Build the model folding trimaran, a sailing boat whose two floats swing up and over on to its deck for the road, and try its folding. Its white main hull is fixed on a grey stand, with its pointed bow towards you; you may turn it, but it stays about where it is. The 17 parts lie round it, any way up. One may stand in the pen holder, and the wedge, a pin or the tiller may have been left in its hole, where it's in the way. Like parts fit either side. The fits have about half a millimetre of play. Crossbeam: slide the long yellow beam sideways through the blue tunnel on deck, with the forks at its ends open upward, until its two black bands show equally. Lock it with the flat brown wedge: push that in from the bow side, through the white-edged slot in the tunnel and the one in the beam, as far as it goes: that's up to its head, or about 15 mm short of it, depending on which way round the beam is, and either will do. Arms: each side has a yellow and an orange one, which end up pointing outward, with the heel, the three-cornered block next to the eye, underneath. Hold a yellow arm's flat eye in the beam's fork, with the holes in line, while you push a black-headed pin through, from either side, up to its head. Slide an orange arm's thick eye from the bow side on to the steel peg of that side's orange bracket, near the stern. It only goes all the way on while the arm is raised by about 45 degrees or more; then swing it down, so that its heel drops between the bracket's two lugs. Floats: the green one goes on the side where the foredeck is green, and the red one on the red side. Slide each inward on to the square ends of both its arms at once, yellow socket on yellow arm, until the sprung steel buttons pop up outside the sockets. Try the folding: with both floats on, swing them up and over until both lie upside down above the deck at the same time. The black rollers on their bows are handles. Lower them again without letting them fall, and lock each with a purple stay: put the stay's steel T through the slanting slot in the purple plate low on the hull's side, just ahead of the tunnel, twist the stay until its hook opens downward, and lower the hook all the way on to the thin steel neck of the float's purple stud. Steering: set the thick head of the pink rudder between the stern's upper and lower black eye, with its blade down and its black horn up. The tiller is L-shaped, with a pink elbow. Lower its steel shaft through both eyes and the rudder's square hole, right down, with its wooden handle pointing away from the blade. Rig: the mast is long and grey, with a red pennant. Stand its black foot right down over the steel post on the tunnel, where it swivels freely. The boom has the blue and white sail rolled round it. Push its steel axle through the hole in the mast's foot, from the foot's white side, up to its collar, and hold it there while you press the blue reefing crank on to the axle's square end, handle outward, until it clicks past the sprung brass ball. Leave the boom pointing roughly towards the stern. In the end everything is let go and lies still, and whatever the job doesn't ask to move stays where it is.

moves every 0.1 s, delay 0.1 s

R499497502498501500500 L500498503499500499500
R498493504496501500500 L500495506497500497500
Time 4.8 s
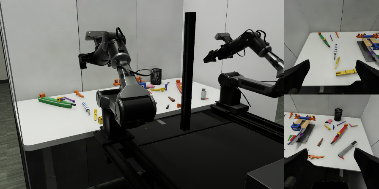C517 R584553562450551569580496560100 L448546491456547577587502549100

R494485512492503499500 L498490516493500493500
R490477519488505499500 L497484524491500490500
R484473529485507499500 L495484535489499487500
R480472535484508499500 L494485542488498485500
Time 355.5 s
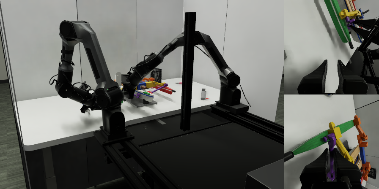C517 R472595560456566560491430571008 L453602527563555555569428493019

hold
R500500499500499499492
R500501499
R499502498
R499503498
R499505498
R499505498500498498492
R499505498501498497493
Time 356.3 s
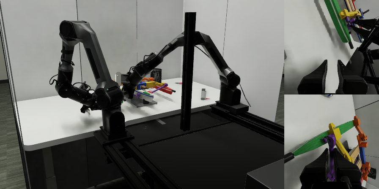C517 R471595559456566560491430571008 L453602527563555555569428493019

R499506498502498495493
R499507498503499493493
R499507498503499492492
R499507498503499492492
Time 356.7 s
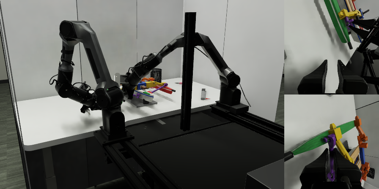C517 R471595559459567562490429569008 L453602527563555555569428493019

R499507498503497494492
R499507498502496495492
R499507498502496496492
R499507498502496496493
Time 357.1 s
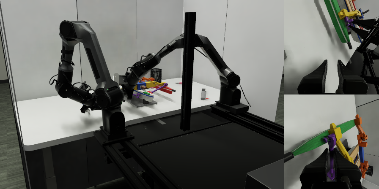C517 R471595559461567563489428569008 L453602527563555555569428493019

R499507498502496496493
R499507498501496496493
R499507498501496496493
R499507498501496496493
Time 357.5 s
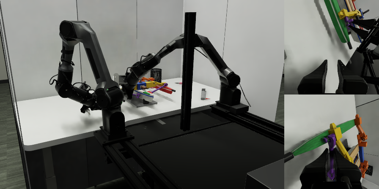C517 R471595559462567564489428569008 L453602527563555555569428493019

R499507498502496496493
R499507498502496496493
R500500500500500500493
hold
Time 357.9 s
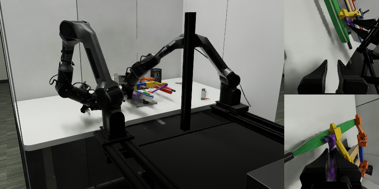C517 R471595559462567564490428569008 L453602527563555555569428493019

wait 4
R500501499
R501501500
R502501500
R503502500
R504502500
R504502500
R505503500
R506503500
R505503500
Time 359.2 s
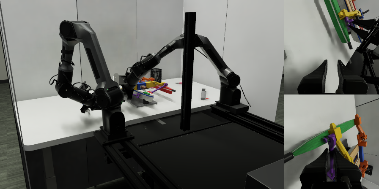C517 R471595559461566564490428569008 L453602527563555555569428493019

R505503500
R504503500
R504503500
R500500500500500500493
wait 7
R501498501499499501493
R502497501498499502493
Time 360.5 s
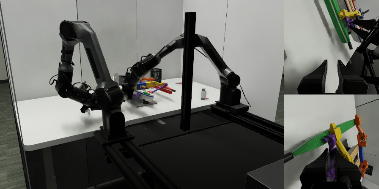C517 R471595559461566564490428569008 L453602527563555555569428493019

R503495502498499503492
R503494503498499504493
R503494503498500503493
R502494504498501503492
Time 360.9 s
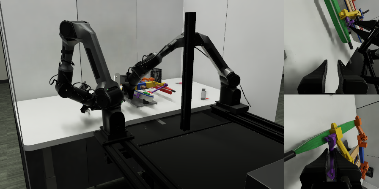C517 R472595559458567562488429569008 L453602527563555555569428493019

R501497503498502502493
R500498503499502502493
R500500503499502502492
R499501503499502502493
R499501503499502502493
R499501503499502502492
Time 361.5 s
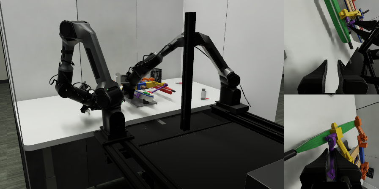C517 R472595558458567561488429569008 L453602527563555555569428493019

R500500503499502502493
R500500503498502502492
R500500503498502502492
R500500503499502502492
R500500502
R500500502498502502492
R500500503499502502492
R500500503
R500500503
R500501503
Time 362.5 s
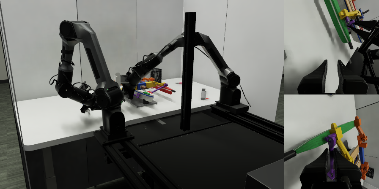C517 R472595559458567561489429569008 L453602527563555555569428493019

R500501503
R500501502
hold
hold
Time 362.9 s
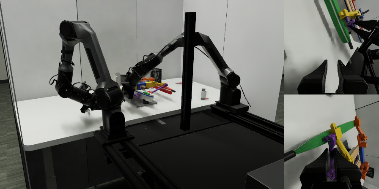C517 R472595559457566562490429569008 L453602527563555555569428493019

hold
hold
hold
hold
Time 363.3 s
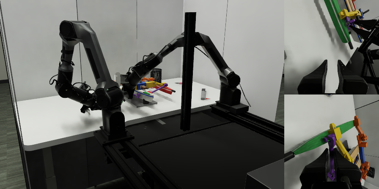C517 R471595559457566562491429570008 L453602527563555555569428493019

R501502500
R501503500
R501504500
R500505499
R500505499500500499493
R500505499500500498493
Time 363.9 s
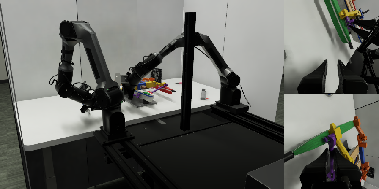C517 R471595559457566562490428569008 L453602527563555555569428493019

R500505499501501496493
R499506499502501494493
R499505499503501493493
R499505498503501493493
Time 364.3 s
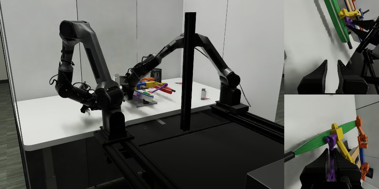C517 R471596559459566563487428568008 L453602527563555555569428493019

R500504499502501495493
R501502499500501497493
R501502499
R500502499
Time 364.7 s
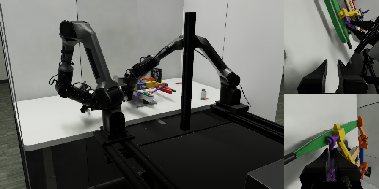C517 R471597559462567564485427567008 L453602527563555555569428493019

R500502499
R500502499
R500502498
R500502498
R500502499
R501502500
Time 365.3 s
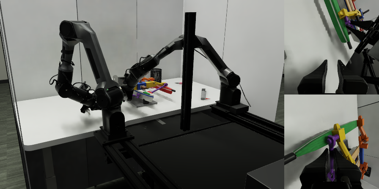C517 R471597559462567564485427567008 L453602527563555555569428493019

R501502499
R500502499
R501502499
R501502499
R501502499
R500502500
R501502500
hold
R500502499
R500502499
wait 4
R501502500501500499522
R501502500501500499522
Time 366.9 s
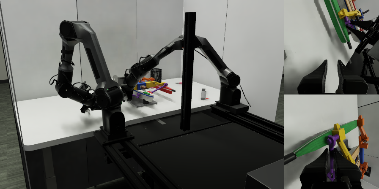C517 R471597559463567564485427567013 L453602527563555555569428493019

R501501500501500500516
R499495500
R499491500
R499491500
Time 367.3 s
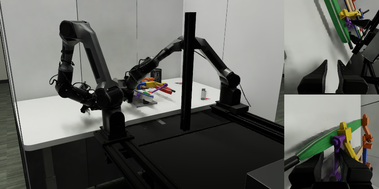C517 R471600559464568564484428567029 L453602527563555555569428493019

R499491500
R501490499
R504488498
R507482499
R509475500
R505465505501499501521
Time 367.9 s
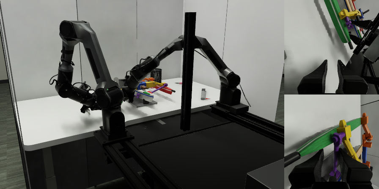C517 R473597558464568564484428568034 L453602527563555555569428493019

R501459510501500501521
R500453515501500500512
R499447521
R501440532498503500500
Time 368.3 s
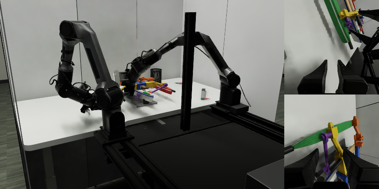C517 R472587560463569562483429568050 L453602527563555555569428493019

R502437540495505499500
R501441552483504499500
R500447560474503499500
R489451564473497507500
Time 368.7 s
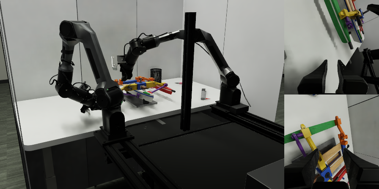C517 R470571574466578552486441579050 L453602527563555555569428493019

R480453564476491515500
R473457563484489521500
R470457563491489526500
R475453565498492528500
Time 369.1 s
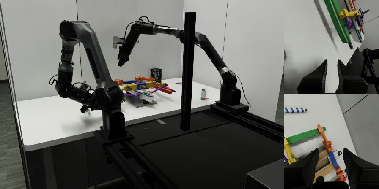C517 R462558596448580530490459591050 L453602527563555555569428493019

R481450567503494529500
R492451570506497528500
R502453573507499527500
R515465575507502522500
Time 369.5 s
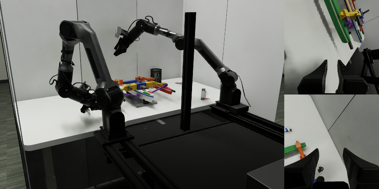C517 R457546620425560529499456590050 L453602527563555555569428493019

R525476576506504518500
R534496572502506511500
R540511567499506507500
R544528556495507502500
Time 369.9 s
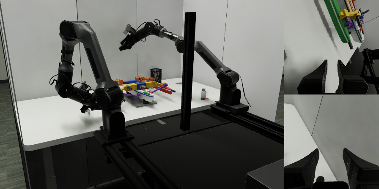C517 R468548646420549534512457590050 L453602527563555555569428493019

R547541547492507498500
R550545533489507496500
R551544523488506495500
R554545514487506494500
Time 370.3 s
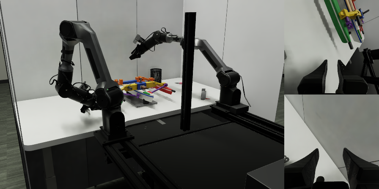C517 R485569656427560531517471594050 L453602527563555555569428493019

R555546508487507494500
R558546502486507495500
R559545497486508495500
R558541492486508496500
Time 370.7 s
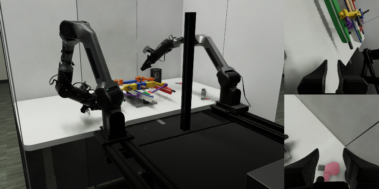C517 R501586656434571525522487597050 L453602527563555555569428493019

R557538488487508496500
R541534490490506498500
R526532494494504499500
R510521499498502500500
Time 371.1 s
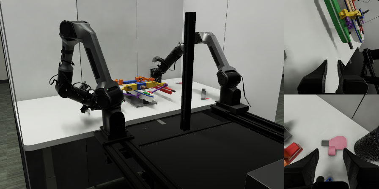C517 R516600651439577519530500595050 L453602527563555555569428493019

R501516501
R500508502
R500501502
R500497501
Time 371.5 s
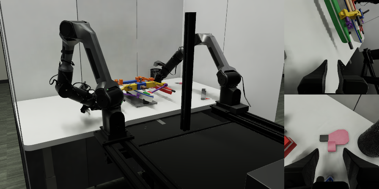C517 R517606651439577519531501595050 L453602527563555555569428493019

R500495501
R500495501
R500495501
R500495501
R500495501
R500495501
R500495501
R500496501
R500496500
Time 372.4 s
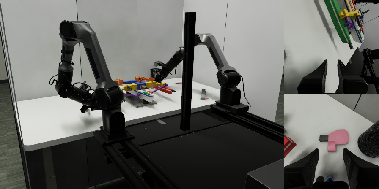C517 R517606651439577519530501595050 L453602527563555555569428493019

R500496501
R500497501
R500496500
R501496501
R501497501
R500497500
R500496501
R501496501
R501497500
R500497501
R501497500
R501497501
R501497501
R499502502
R497507503
R495514504
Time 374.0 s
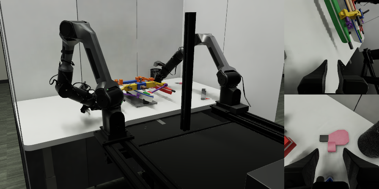C517 R517607652439577519530501595050 L453602527563555555569428493019

R492519505
R492518505
R491514504
R493506503502500501460
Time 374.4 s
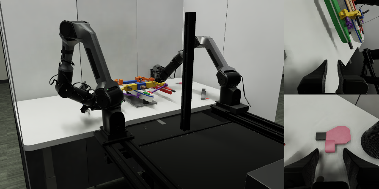C517 R516613652439577519531501595050 L453602527563555555569428493019

R495501502501500501460
R496498502501500501463
R497498501501500500479
R497498501501500500479
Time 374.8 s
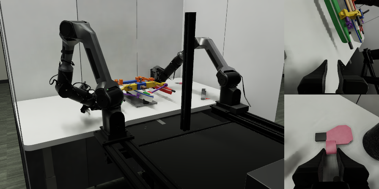C517 R515614653439577520531501595022 L453602527563555555569428493019

R497498501501500500479
R497498501
R497498500
R498498500
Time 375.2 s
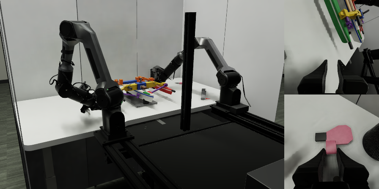C517 R514614653439577520531500595022 L453602527563555555569428493019

R498498501
R498498501
R498498500
R498498501
R498498500
R499498501
R499498501
R498498500
R498498501
R499498501
R499498501
R499498501
R499498501
R499498500
R499498501
R499498500
R499498500
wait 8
L502500501497502499500
L504500501494504498500
L509498501484508498509
L510497502476512499509
R500493500500499500490 L508494504469513504505
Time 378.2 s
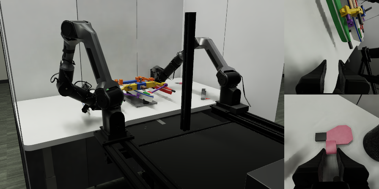C517 R514614653439577520531500595022 L455603527568560543566425498027

R500485498 L505492506466512509500
R498471494498500502490 L501488510466507516500
R495459491497501503490 L498486513467502521500
R486449483494503507490 L494482520472496527500
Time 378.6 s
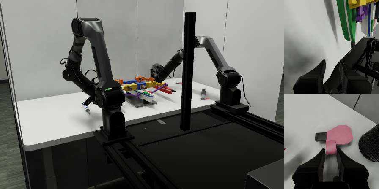C517 R514606653438576522532499595022 L457601529562578508576438517027

R479443477492505509490 L491479525477492531500
R474439470490507512490 L491474534485487534500
R473438465489508514490 L492470540491483536500
R474440459487508515490 L496463548501478535500
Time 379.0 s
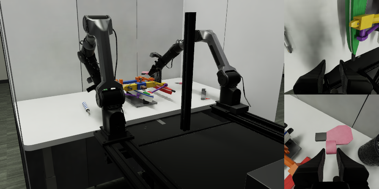C517 R506585647432569522539509592022 L454594539531595493590473536027

R475441456484508516490 L500457553508475534500
R476444450481508516490 L507450559517473530500
R478447446478508516490 L513445563524472527500
R481452440475507515490 L522440562531472520500
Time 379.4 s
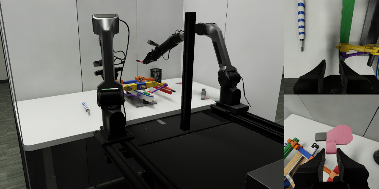C517 R498565633422560520544529585022 L457582554497600503582501558027

R483455436473507514490 L528436561535474515500
R488463430469507513490 L535433556538476508500
R492469426466506511490 L539430552539479503500
R498483426464506508490 L542429544539482497500
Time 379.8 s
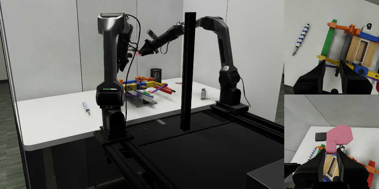C517 R493550612415552511545559567022 L467565570477592532564489576027

R503494428464505505490 L544427539538484493500
R506503438468504502490 L540434530534488491500
R508506448472503500490 L536441523530491491500
R507505463479502499490 L526454516522494493500
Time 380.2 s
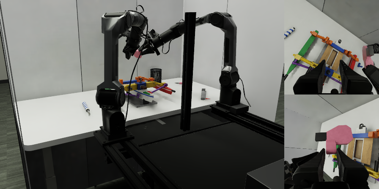C517 R494547592414550499545579541022 L480548580474578557550460577027

R505504473485502499490 L519462512517497494500
R503503484491501500490 L511472509512499496500
R502503490494500500490 L506480506509500498500
R501503495496500500490 L504483506507501498500
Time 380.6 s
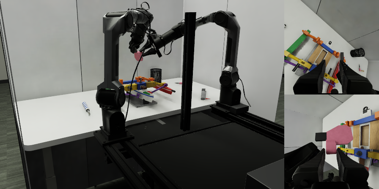C517 R495548586414550495547583531022 L484543582474574563545452575027

R501503496 L504484506507502499500
R501503497 L504484505506502499500
R501503496 L504484505506502498500
R501503496 L504484505506502499500
